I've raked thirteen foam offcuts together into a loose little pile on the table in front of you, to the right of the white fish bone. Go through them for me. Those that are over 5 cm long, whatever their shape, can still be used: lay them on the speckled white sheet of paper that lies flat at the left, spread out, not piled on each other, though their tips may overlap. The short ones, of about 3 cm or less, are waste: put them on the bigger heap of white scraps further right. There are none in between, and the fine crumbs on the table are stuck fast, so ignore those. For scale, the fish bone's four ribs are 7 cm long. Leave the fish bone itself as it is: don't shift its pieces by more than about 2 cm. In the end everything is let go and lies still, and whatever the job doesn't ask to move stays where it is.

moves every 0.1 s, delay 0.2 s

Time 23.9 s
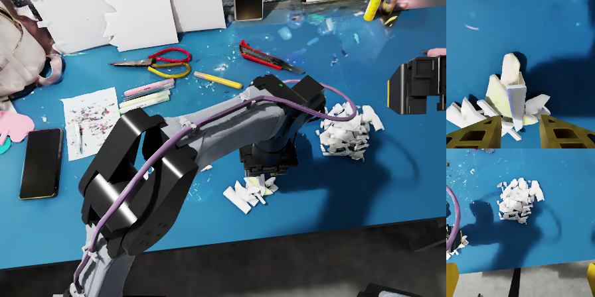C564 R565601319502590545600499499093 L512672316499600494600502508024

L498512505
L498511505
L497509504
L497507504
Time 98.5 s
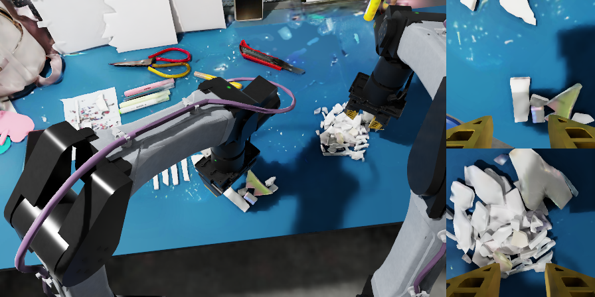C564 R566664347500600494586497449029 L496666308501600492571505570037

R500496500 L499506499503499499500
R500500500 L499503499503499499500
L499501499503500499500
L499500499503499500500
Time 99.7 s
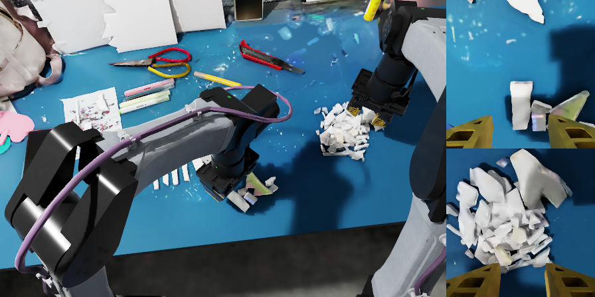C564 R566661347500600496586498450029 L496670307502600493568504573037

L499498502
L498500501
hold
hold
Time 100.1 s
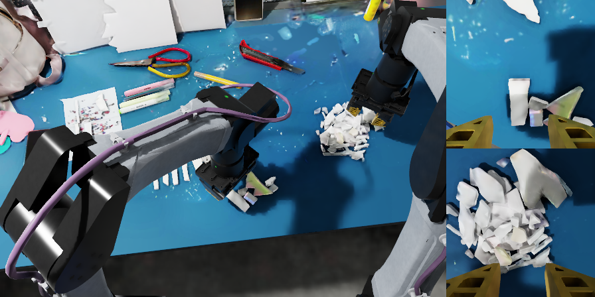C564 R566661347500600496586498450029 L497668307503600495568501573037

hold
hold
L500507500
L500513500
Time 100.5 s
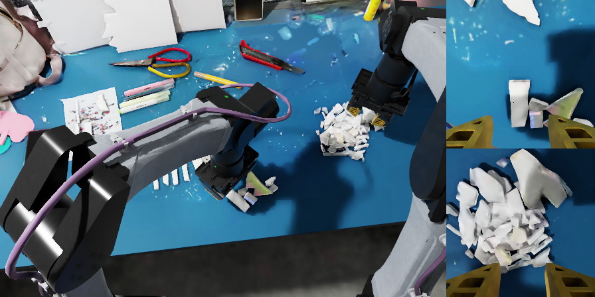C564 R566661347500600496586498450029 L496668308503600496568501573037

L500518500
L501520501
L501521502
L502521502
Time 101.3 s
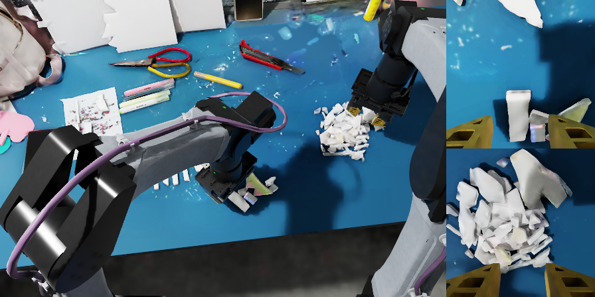C564 R566661347500600496586498450029 L496674308505600498568499573037

L499520500497500502500
L499519499497500502500
L499517498497500502500
L498515498497500502500
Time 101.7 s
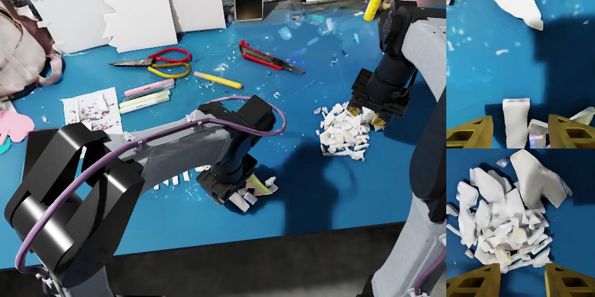C564 R566661347500600496586498450029 L497676308505600498568498573037

L498514498497500502500
L498513498497501503500
L498513498497501503495
L498513498497500503495
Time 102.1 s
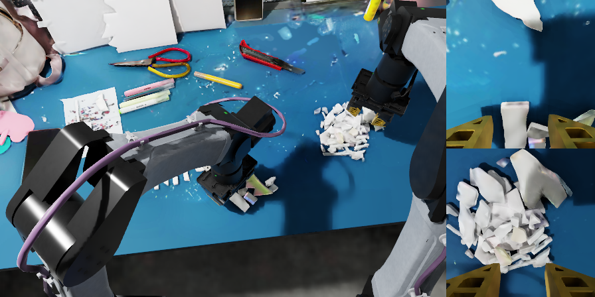C564 R566661347500600496586498450029 L497677308505600498568498573037

L498511498497500502492
L500505500499500501492
L501501500500500500492
L499501499499500500492
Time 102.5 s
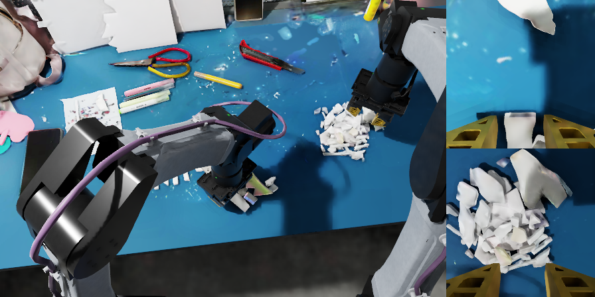C564 R566661347500600496586498450029 L496680307503600496568501573030

L499501499499500501492
L499501498499500501492
L498501498499500501495
L498501498499500501495
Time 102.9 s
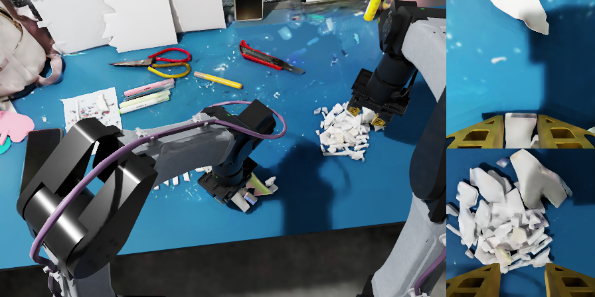C564 R566661347500600496586498450029 L496680308503600497568500573021

L498493498499500501506
L498486498
L498473498
L500459500
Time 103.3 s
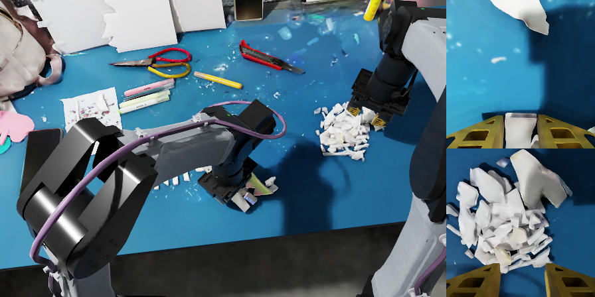C564 R566661347500600496586498450029 L496680308503600496568501573021

L501450501
L500446500
L498455498
L497466497
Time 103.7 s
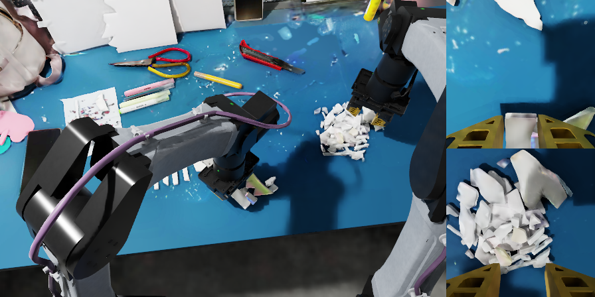C564 R566661347500600496586498450029 L497675308501600494568504573021

L497477496
L498481498
L500481500503500497500
L501482501503500497500
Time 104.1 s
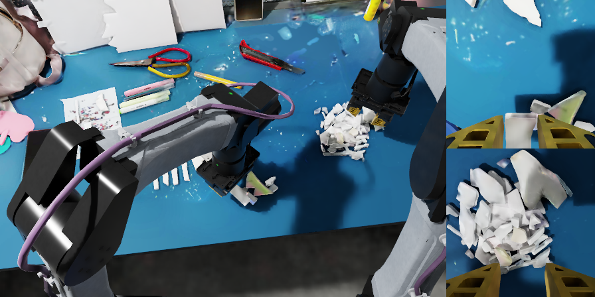C564 R566661347500600496586498450029 L496668307500600493568505573021

L502487502503500498500
L502494502
hold
L500502500
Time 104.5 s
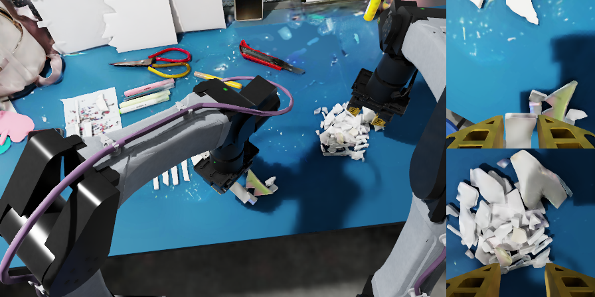C564 R566661347500600496586498450029 L496664308503600496568501573021

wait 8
R494500496 L489502507499502500500
R488500493 L478502515499504500500
R481499489500502500500 L468502521499506500500
R476495488 L460501526499507500500
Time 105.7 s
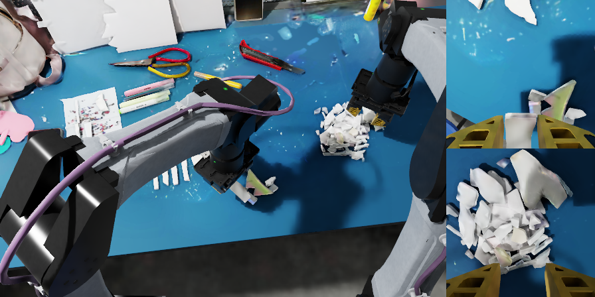C564 R566662347500600496586498450029 L496663308502600496568501573021

R473489490503503499500 L459502526499509500500
R474484491505504499500 L460501524499511500500
R475484491505505499495 L461501524499511500500
R476486490504505499495 L461501524499511500500
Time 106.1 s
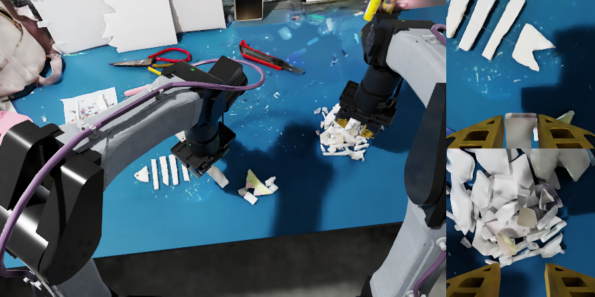C564 R560665342500600492586496450029 L484663317502600496571501571021

R476488489503505500500 L461502526499511500500
R476488489503505500500 L461504525499512500500
R476488488504505500500 L460506525498512500500
R475488489504505500500 L460507524497512500500
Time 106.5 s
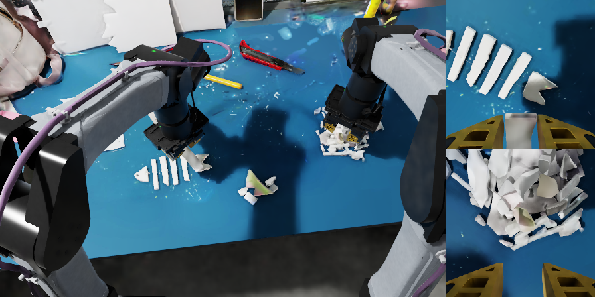C564 R553664338500600492585496448025 L472662325503600497575500566021

R475488488504505500500 L460506525497512500500
R475489489504505500500 L461506524497512500500
R475489488503506500500 L461506523497511500500
R475489488503506500500 L461507522497511500500
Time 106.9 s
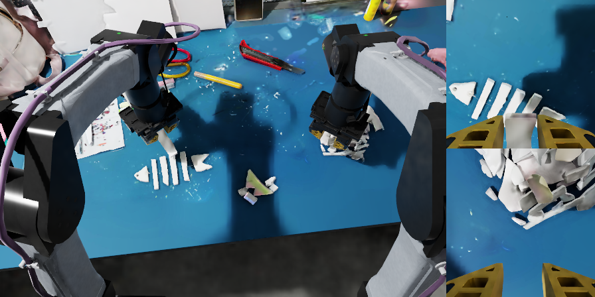C564 R546663335501600493584496446025 L461662333503600497579500561021

R475489488503506500500 L461507522497511500500
R476489487503505500500 L460508521497511500500
R476490487503505500500 L460508522497511500500
R476490487503505500500 L459508521497511500500
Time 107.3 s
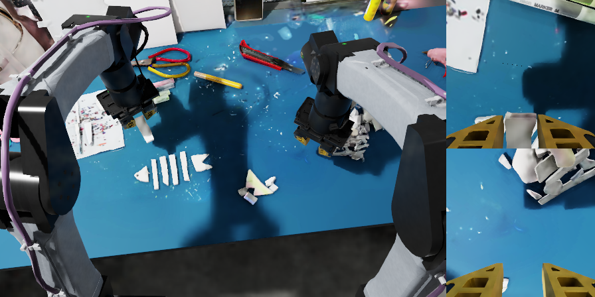C564 R538662331501600493582495444025 L448662343502600497584500554021

R478490487503506500500 L459508521497511500500
R479491487503506500500 L459509520496510499500
R481492489503506501500 L459509520496510499500
R482492490503505501500 L459510520496510499500
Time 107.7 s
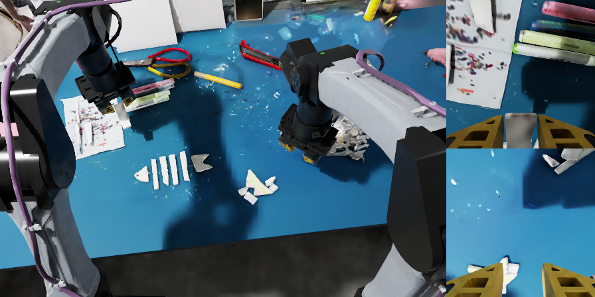C564 R530662327501600493581495442025 L436662352502600498588500547021

R484493491503504501500 L460511518495510499500
R485493491503504501500 L461512517495510499500
R486493491503504501500 L461517516495510499500
R487493492503504501500 L461522514494510499500
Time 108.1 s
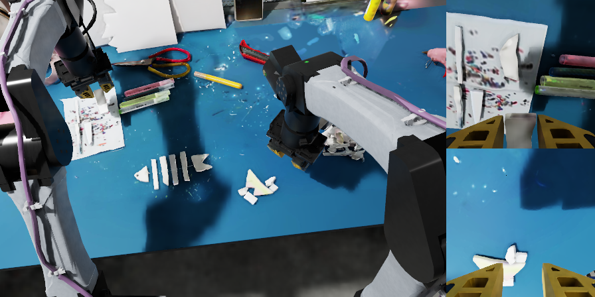C564 R526662324501600493580495440025 L423662362501600498591500541021

R488494493503503501500 L467531509494510498500
R489495494503503501500 L474538504494509498500
R491495494503503501500 L485541495493508498500
R492495495503503501500 L491539496495506498500
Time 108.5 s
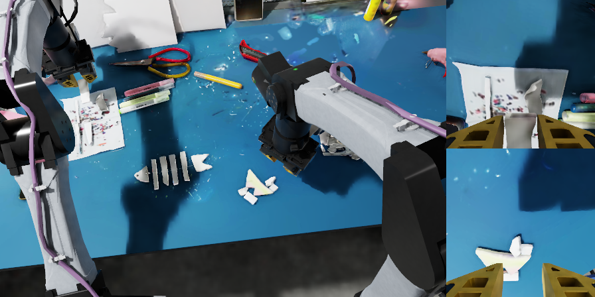C564 R522663323501600494579495438025 L413664370500600499594500535021

R493495496502502501500 L494534498498504498500
R493495496502502501500 L494534501499503499500
R494496496502502501500 L493527504
R494498496 L493518506503501499500
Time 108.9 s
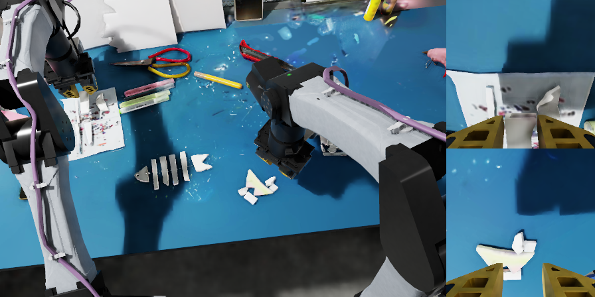C564 R520664321501600494578495437025 L411673367501600492596501529021

R496499496 L493516505502501499514
R496499497 L493516503501501499512
R496499498 L493511504502500499508
R496500498 L493510504
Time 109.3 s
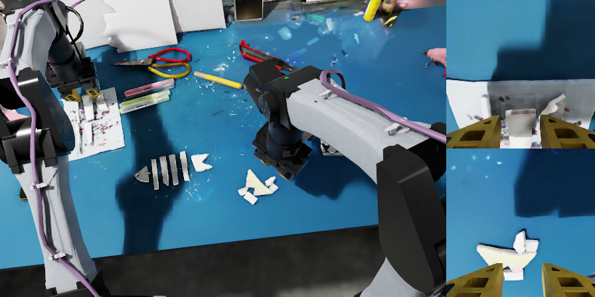C564 R520665321501600494577496437025 L411676367501600492596501528029

R497501497 L494502502
R497502496 L495493501
R497501497 L496485498
R497501497 L497480496
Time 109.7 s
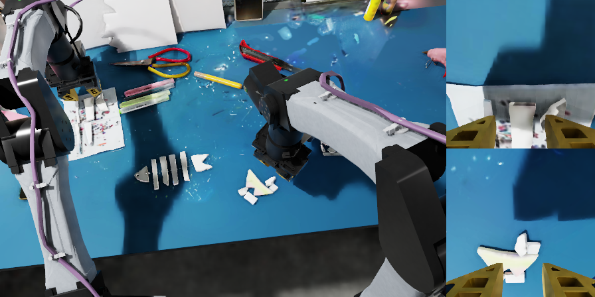C564 R520666321501600495577496436025 L410675368500600493596501528033

R497501497 L498484490497500498500
R497501497 L498485489497500498500
R497500497 L498486489
R497499497 L498489488
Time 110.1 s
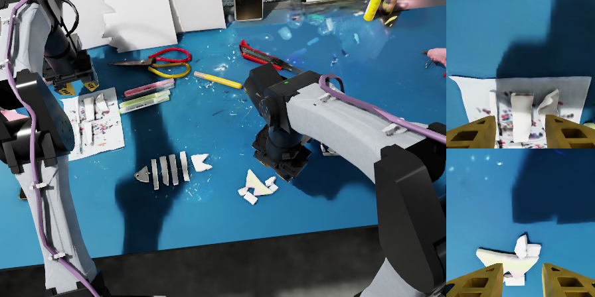C564 R520667321500600495577497436025 L410671369500600495596501528033

R497499496 L498487488
R498499496 L498485488
R498499496 L498481488
R499499498 L498476489
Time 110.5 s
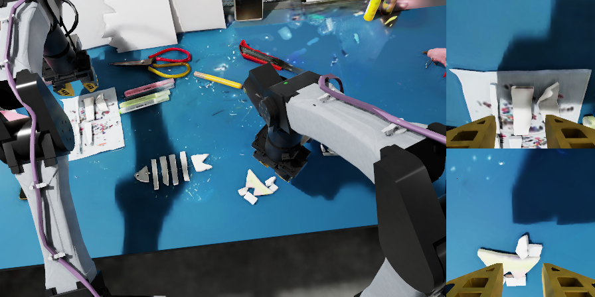C564 R519667321500600496577497436025 L410670368501600493596501528033

R500498499 L497476490
R500498499 L497479492
R500498499 L497483493
R500498500 L497486493
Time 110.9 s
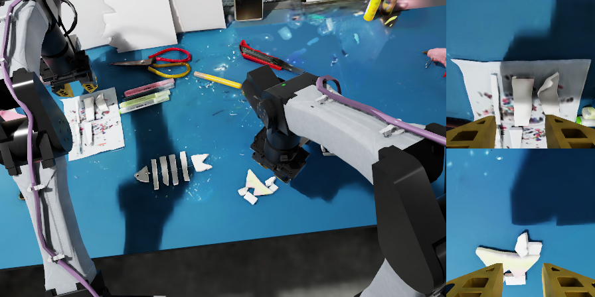C564 R519667321500600495577497436025 L411668366501600492596501528033

R500498500 L497487493
R500498500 L497487493
R500498500 L497488494
R500498500 L499490497
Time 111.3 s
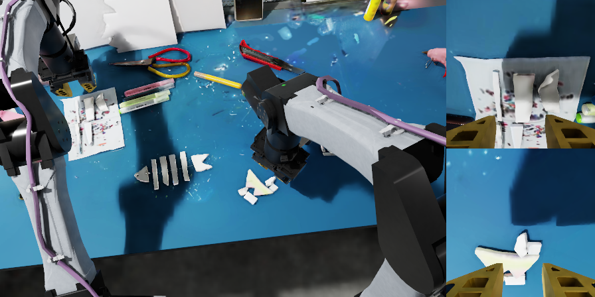C564 R519667320500600495577497436025 L410667365501600492596501528033

L501496499
L502501500
L502503500
L502503500
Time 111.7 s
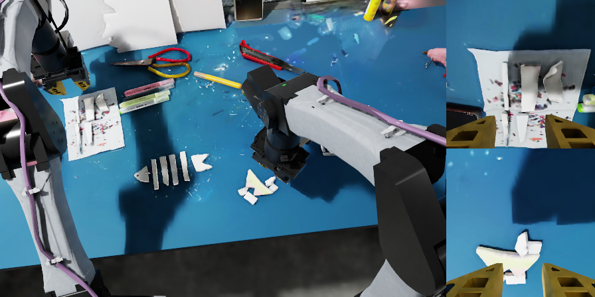C564 R519667321500600496577497436025 L409663364501600494596501528033

L502503501
L502502501
L502501502
L502501502
L502501501
L501501501
L501501501
R500506500
R500512501
R501518501
R500521504
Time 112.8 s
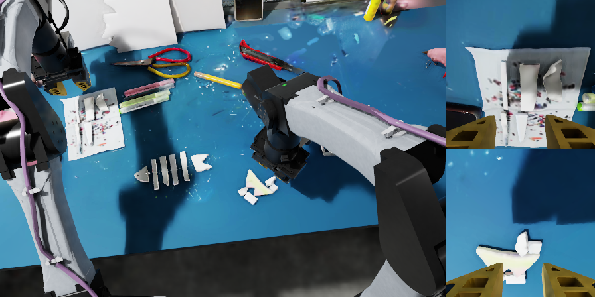C564 R519667320500600495577497436025 L409664364501600493596501528033

R499522505
R498523506
R499524505
R500524504
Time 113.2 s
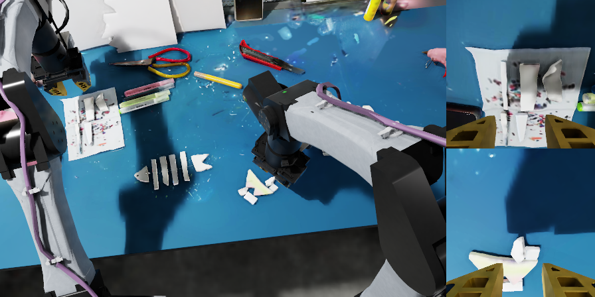C564 R519670320500600496577498436025 L409664364501600493596501528033

R500523503
R500521504
R500519504
R500518503
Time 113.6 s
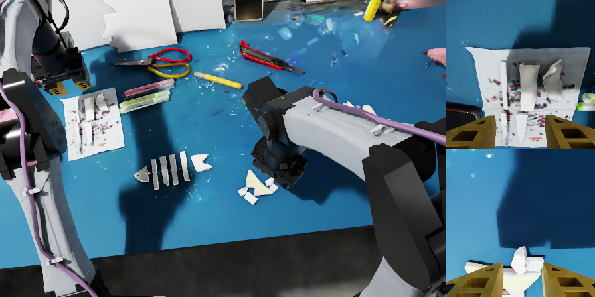C564 R519673320500600497577498436025 L409664364501600493596501528033

R500516502
R501515501
R501514501
R501514501
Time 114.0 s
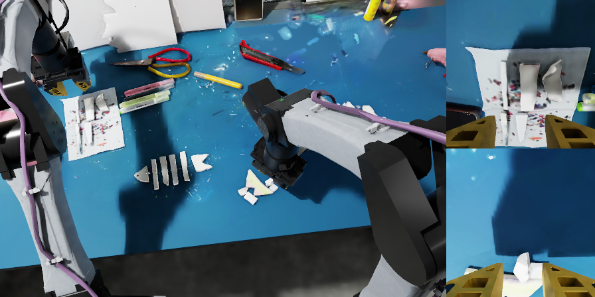C564 R519675321499600497577499436025 L409664364501600493596501528033

R501513501498500499495
R501513501498500499495
R501511501499500499492
R501506501500500499492
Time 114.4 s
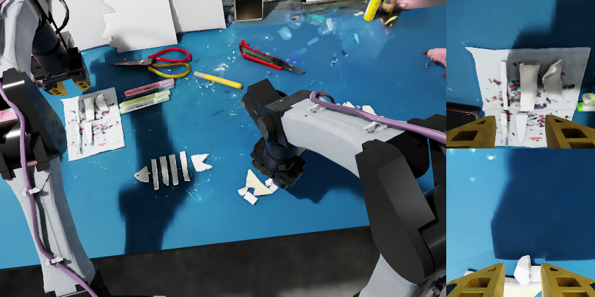C564 R519675321499600497577499436022 L409664364501600493596501528033

R500502501500500500492
R500501501500500500494
R501500501500500499495
R500500500500500499495
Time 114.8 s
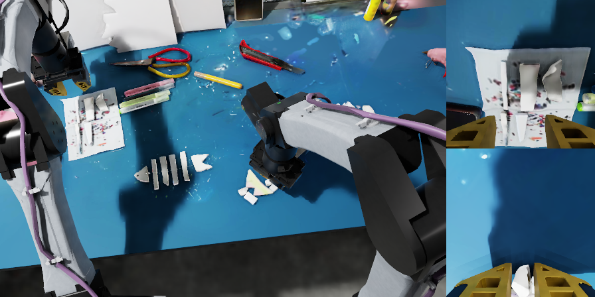C564 R519678321500600496577497436012 L409664364501600493596501528033

R501500500500500499495
R501493500500500499506
R501486500
R501472500
